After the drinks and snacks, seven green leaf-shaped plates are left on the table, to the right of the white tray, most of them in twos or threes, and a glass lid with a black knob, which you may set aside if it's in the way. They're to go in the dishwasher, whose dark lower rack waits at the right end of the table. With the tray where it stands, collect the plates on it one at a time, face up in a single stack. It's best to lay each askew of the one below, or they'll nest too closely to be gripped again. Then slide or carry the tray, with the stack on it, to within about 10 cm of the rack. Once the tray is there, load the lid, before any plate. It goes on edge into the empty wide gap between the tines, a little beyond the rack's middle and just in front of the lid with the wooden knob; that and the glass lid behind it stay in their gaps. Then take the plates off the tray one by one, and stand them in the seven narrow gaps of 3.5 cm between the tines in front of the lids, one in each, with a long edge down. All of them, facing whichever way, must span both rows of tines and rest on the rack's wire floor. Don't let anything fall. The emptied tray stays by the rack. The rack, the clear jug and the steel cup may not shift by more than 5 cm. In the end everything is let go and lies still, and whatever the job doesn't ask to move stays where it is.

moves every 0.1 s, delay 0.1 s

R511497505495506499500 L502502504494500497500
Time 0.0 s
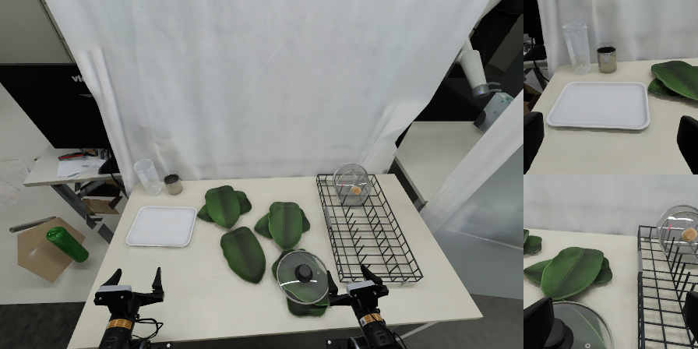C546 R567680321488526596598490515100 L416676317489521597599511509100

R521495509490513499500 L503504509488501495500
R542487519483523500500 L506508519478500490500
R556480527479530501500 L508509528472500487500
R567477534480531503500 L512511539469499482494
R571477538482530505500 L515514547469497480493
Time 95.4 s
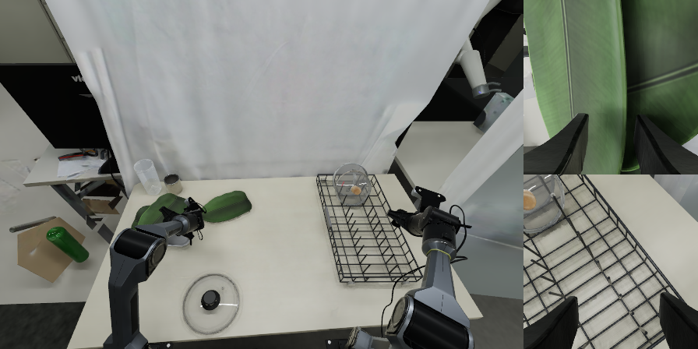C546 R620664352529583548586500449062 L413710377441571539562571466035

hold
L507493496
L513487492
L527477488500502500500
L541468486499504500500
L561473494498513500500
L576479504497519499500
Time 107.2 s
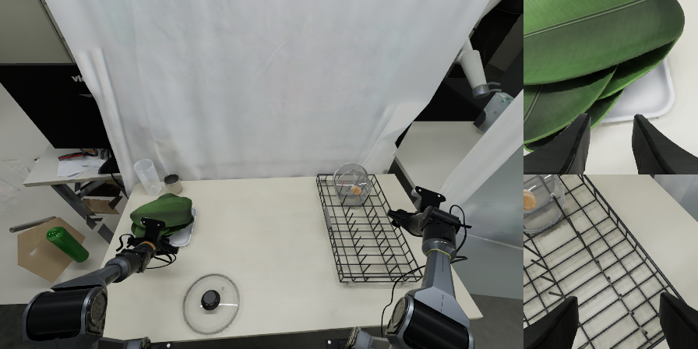C546 R620664352529583549586500449062 L413702357494571570599515493032

L507502496503465462500
L508502496502466463500
L508503497502466463500
L508505497501464462495
L508507498501465462495
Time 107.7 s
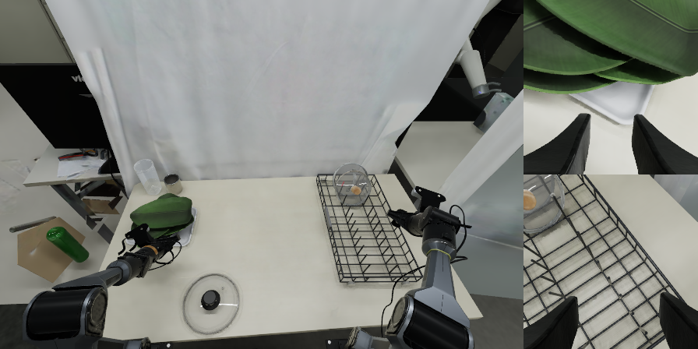C546 R620664352529583549586500449062 L417705354497572570579459546029

L508511499499465463500
L507513499499464462500
L507518501498465464500
L507521503498466465500
L506527510498476475500
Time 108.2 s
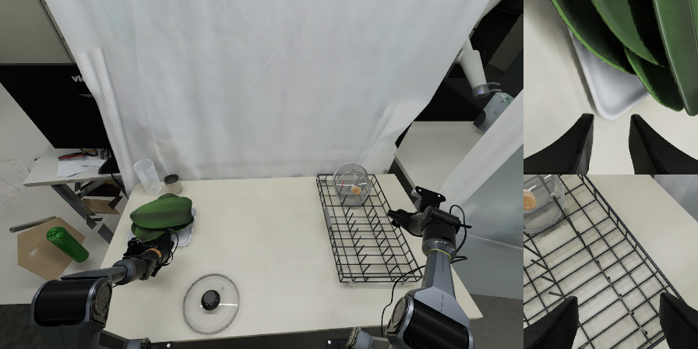C546 R620664352529583549586500449062 L420711354499574568520434572027

L504531515499486484500
L502527516501495493500
L501520518502498497500
L499509514
L499502510
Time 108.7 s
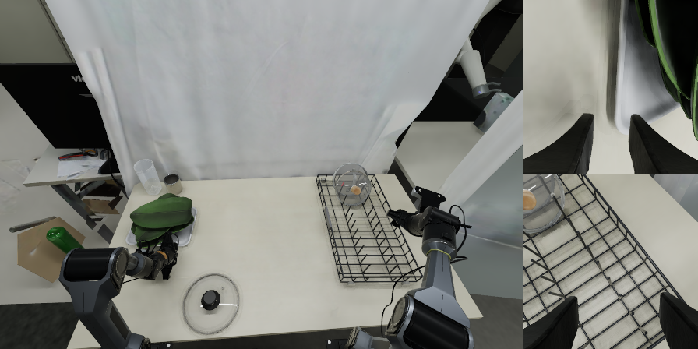C546 R620664352529583549586500449062 L421723357501576565501435576027

L499497507
L499496506
L499497506
L499497506
L499497505
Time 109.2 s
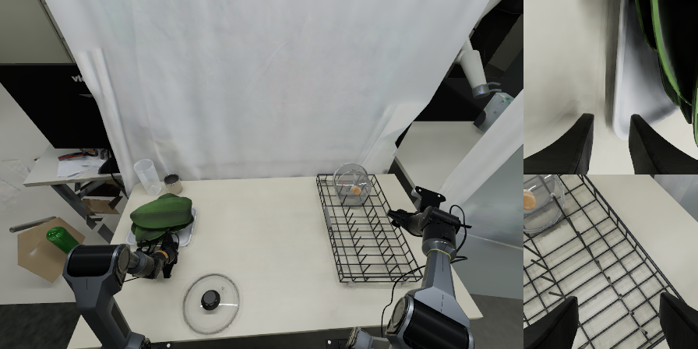C546 R620664352529583549586500449062 L421723359501575566500434575027

L499498503
hold
hold
hold
L501505504
L501511509
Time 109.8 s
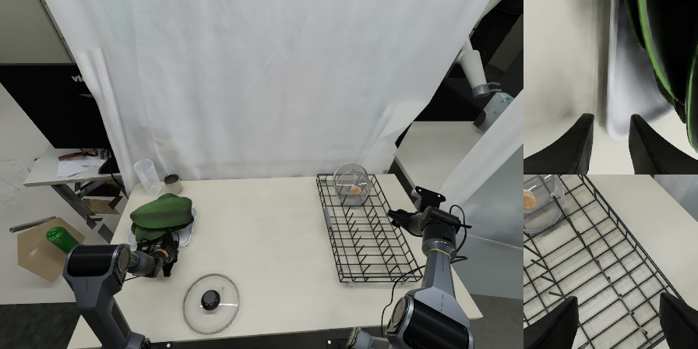C546 R620664352529583549586500449062 L421723360501574567501433574027

L501513512
L500512512
L500508512
L500505512
L501503511
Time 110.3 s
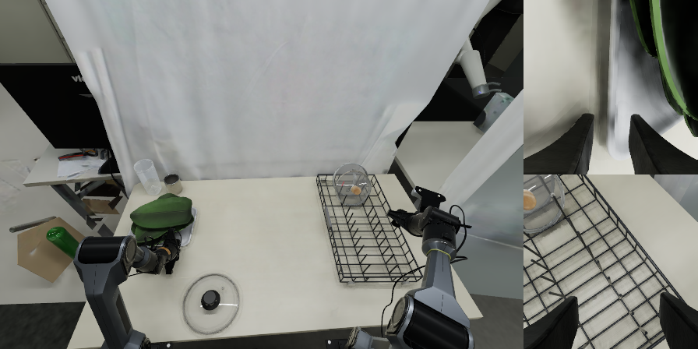C546 R620664352529583549586500449062 L421727364501575567502433575027

L501502509
L501502506
L501503503499500500500
L501503501500500500486
L501504498500500500486
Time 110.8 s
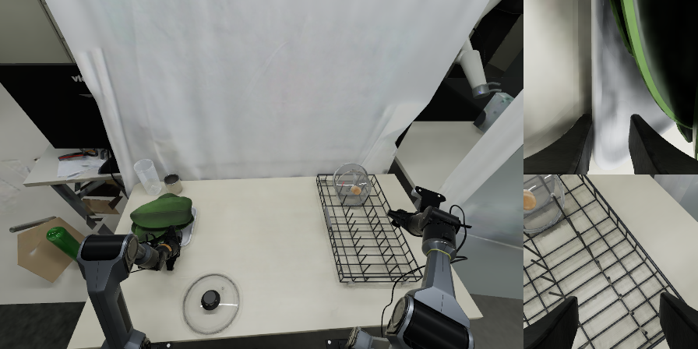C546 R620664352529583549586500449062 L420728367501574567502433574020

L501503497500500500479
L501501496501500500486
L501498498502500500494
L501498497501501500494
L501498497501501500494
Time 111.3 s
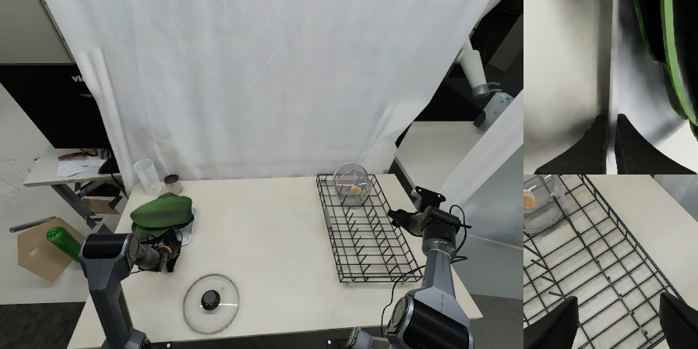C546 R620664352529583549586500449062 L420729366501575566501434575006

L501498498
L501498497
L501498497
L501498498
L501498498
L501498498
L501498499
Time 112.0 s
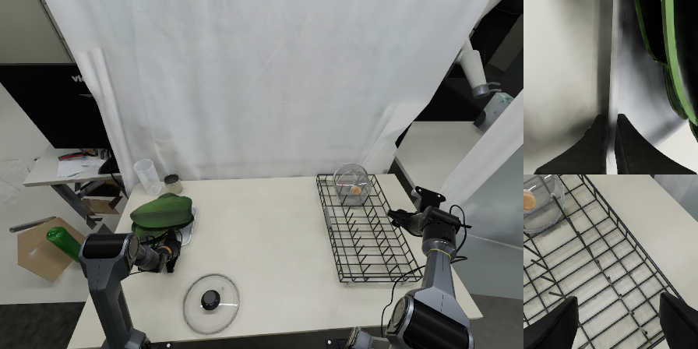C546 R620664352529583549586500449062 L420729365501574567501433574006

hold
hold
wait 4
L507499500500501500494
L515499499500503500494
L528498498500506500494
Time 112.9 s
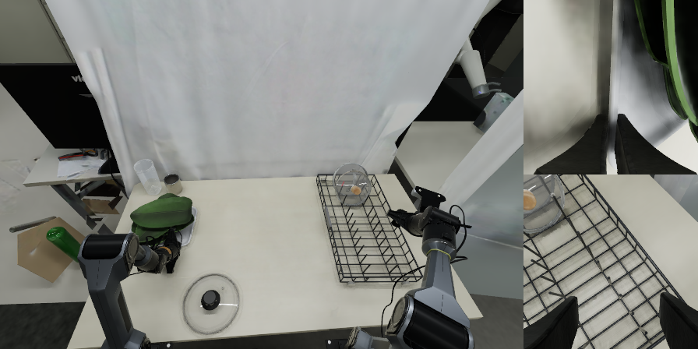C546 R620664352529583549586500449062 L421729365501575567501433575006

L539498497501509500494
L547498499501512501494
L551498502502514502494
L542497504502513502494
L543497507503514503494
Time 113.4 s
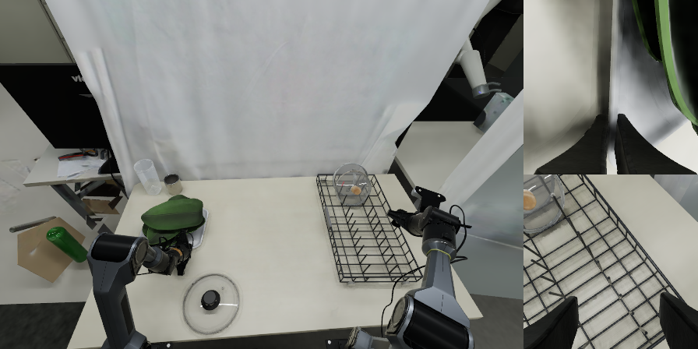C546 R620664352529583549586500449062 L434729363507576565504435576006

L545497510503515503494
L540498511503514503494
L544497512504515504494
L548497513504516504494
L542497512504515504494
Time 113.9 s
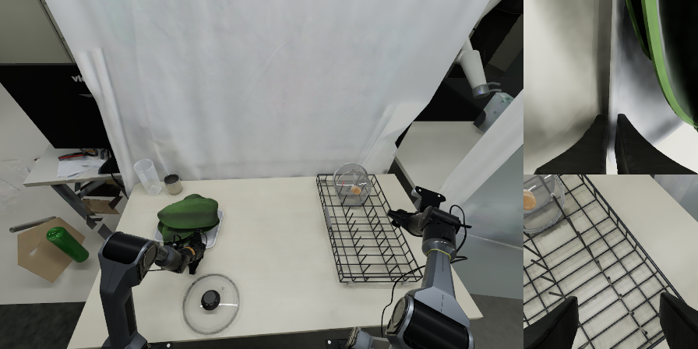C546 R620664352529583549586500449062 L447729364515576563511435575006

L545497512504516504494
L548497511504517504494
L543497510504515503494
L546497507505516503494
L550497504505517503494
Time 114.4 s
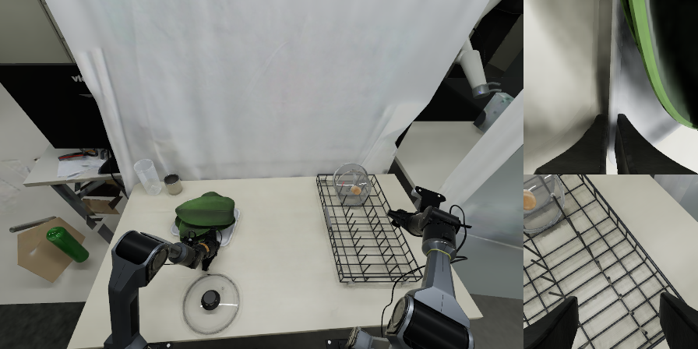C546 R620664352529583549586500449062 L462729366523576561520435573006

L544497504505516503494
L547497500505516503494
L550497496505517503494
L544497496505515503494
L546498493505516503494
